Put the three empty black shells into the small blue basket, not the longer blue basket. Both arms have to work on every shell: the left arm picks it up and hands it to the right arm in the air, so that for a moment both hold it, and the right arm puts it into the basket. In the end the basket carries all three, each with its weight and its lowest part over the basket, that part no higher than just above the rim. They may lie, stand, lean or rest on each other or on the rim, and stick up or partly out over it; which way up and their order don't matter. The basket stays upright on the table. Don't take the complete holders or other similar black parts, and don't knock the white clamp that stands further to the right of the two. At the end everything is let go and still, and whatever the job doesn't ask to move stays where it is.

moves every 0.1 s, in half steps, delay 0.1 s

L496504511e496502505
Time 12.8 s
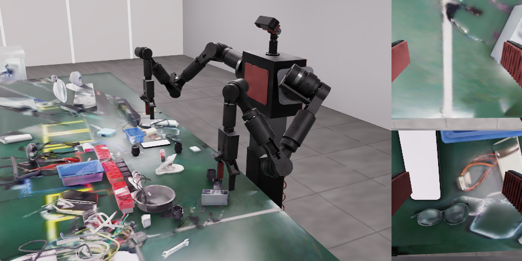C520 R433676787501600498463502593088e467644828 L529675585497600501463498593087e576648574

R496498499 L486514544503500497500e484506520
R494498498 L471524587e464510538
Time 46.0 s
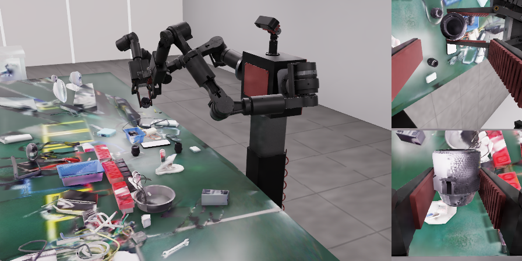C520 R439631693520577439402512483042e455616795 L451606677474570566475429566068e526600598

R382670699549576478490e499554598
R391670730553582479490e505550605
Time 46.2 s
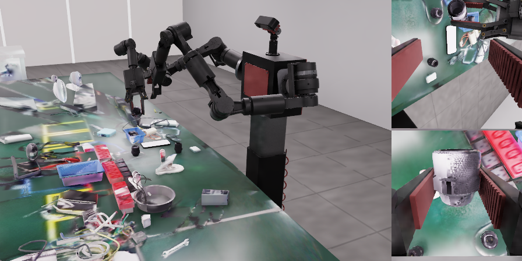C520 R427647710512585448403521512042e454621804 L451606677474570566475429566068e526600598

R407656749554582482490e509540606
R430632752553580486490e511530600
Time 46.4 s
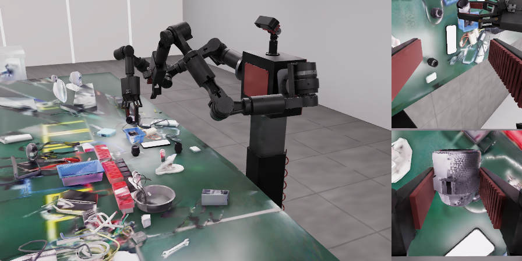C520 R416664734506593463413523545042e455626814 L451606677474570566475429566068e526600598

R452602739548574491490e515522591
R470574709543562495490e513514578
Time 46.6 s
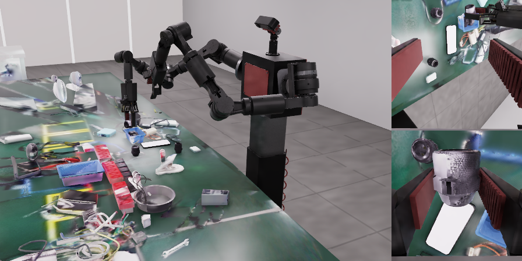C520 R410677759502598480431516571042e456629824 L451606677474570566475429566068e526600598

R484546661533546498490e511508560
R493524598520528499490e507504537
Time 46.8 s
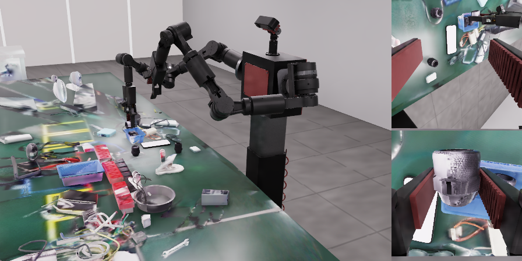C520 R407684779501600494448506585042e458631831 L451606677474570566475429566068e526600598

R498510540506510500490e504502517
R498502510
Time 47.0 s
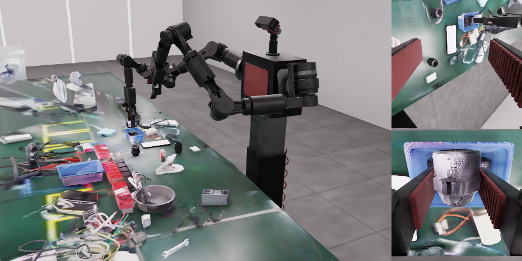C520 R407686787501600499455501589042e458631835 L451606677474570566475429566068e526600598

hold
hold
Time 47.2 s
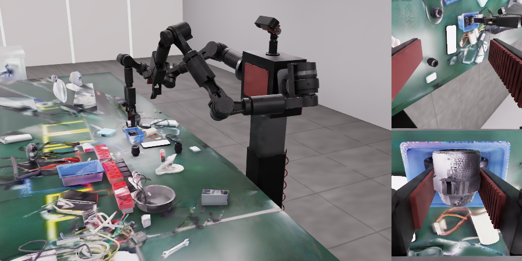C520 R406686788501600499455501590042e458631835 L451606677474570566475429566068e526600598

hold
R504504501
R507510503
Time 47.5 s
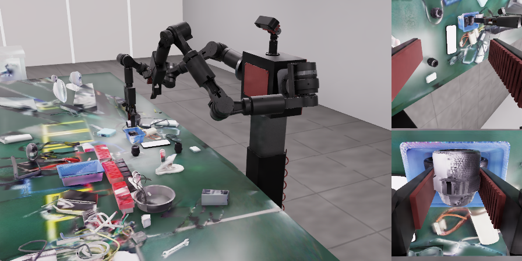C520 R406686788501600499455501590042e458631835 L451606677474570566475429566068e526600598

R512516502
R513520505
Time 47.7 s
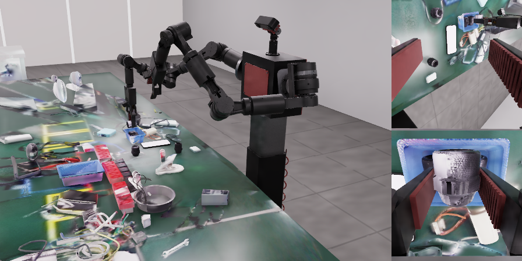C520 R407687789501600500455500590042e459632836 L451606677474570566475429566068e526600598

R513524505
R509524504
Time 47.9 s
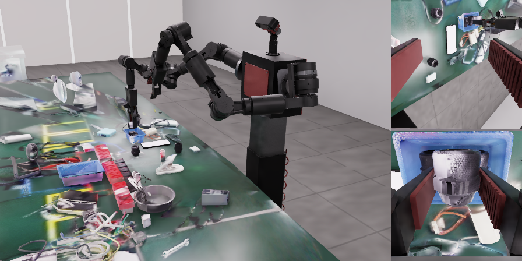C520 R409689789501600500455500590042e460633837 L451606677474570566475429566068e526600598

R506524502
R502526501
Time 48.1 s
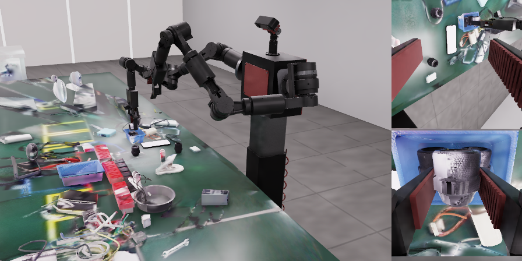C520 R409691790501600500455500590042e461635838 L451606677474570566475429566068e526600598

R500520500
R500512500
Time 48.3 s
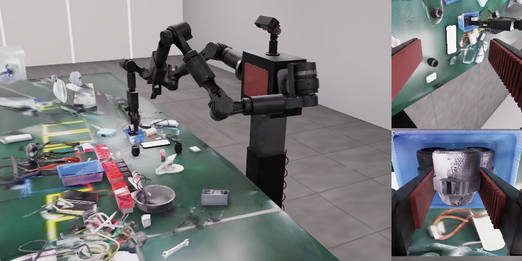C520 R410693789501600499455501589042e462636838 L451606677474570566475429566068e526600598

R500506500502500501514
R500502500502500501507
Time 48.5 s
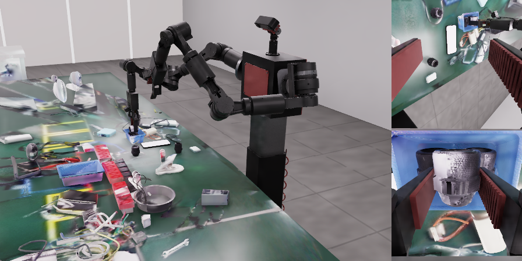C520 R410694789501600500455501589042e462636838 L451606677474570566475429566068e526600598

R501500498500500500506
hold
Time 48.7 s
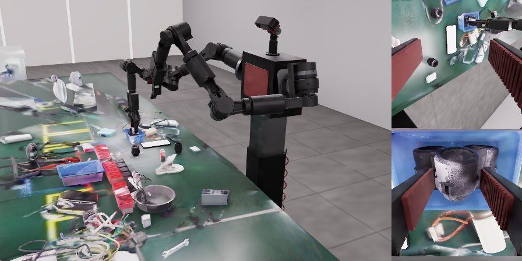C520 R410695789501600500455500589049e462636838 L451606677474570566475429566068e526600598

hold
hold
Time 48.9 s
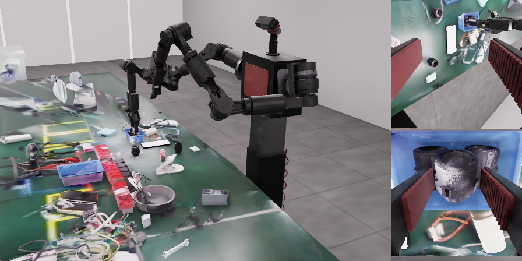C520 R410695789501600500455500589049e462636838 L451606677474570566475429566068e526600598

R500490500
R500480500
R500458500
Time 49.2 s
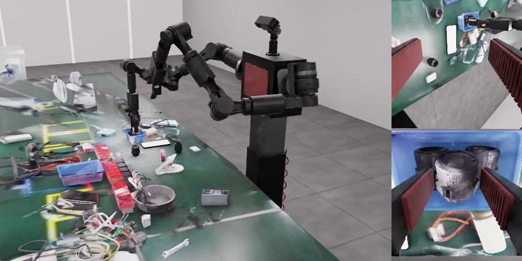C520 R410694789501600500455500590049e462636838 L451606677474570566475429566068e526600598

R500440500
R498436499500500500519
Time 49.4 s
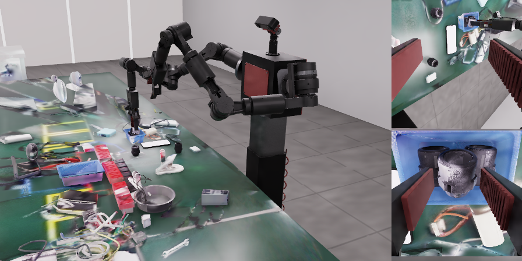C520 R410690789501600500456500590049e461634837 L451606677474570566475429566068e526600598

R496438499500500500519
R496456499500500500515
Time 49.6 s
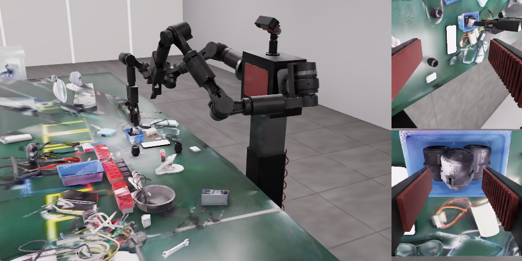C520 R410683789501600500455500589059e459631837 L451606677474570566475429566068e526600598

R498474499
R500490500
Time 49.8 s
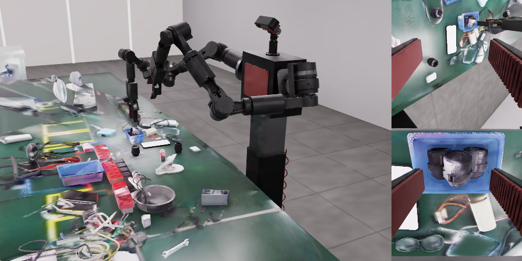C520 R409679789500600500455500589067e457629836 L451606677474570566475429566068e526600598

hold
hold
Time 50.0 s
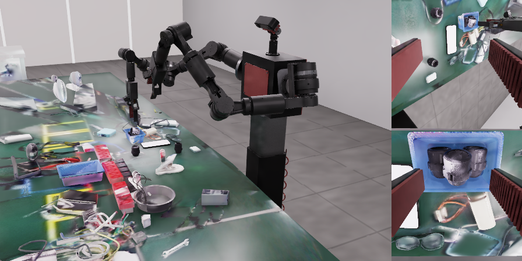C520 R409678789501600500455500589067e457629836 L451606677474570566475429566068e526600598

hold
hold
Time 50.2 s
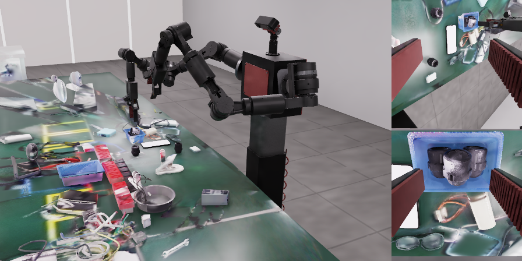C520 R409678789501600500455500589067e457629836 L451606677474570566475429566068e526600598

hold
hold
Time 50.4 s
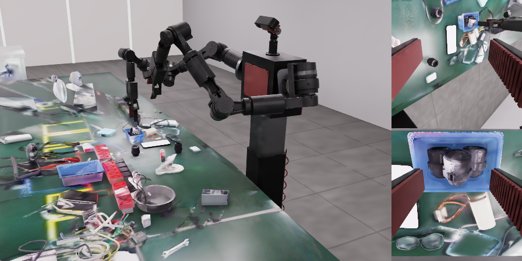C520 R409678789501600500455500589067e457629836 L451606677474570566475429566068e526600598

hold
hold
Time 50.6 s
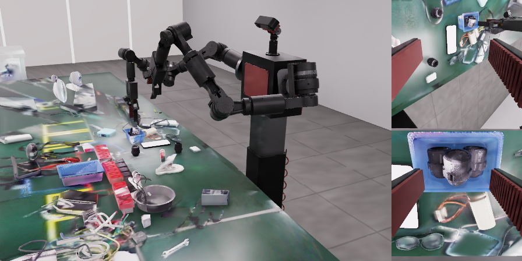C520 R409678789501600500455500589067e457629836 L451606677474570566475429566068e526600598

hold
hold
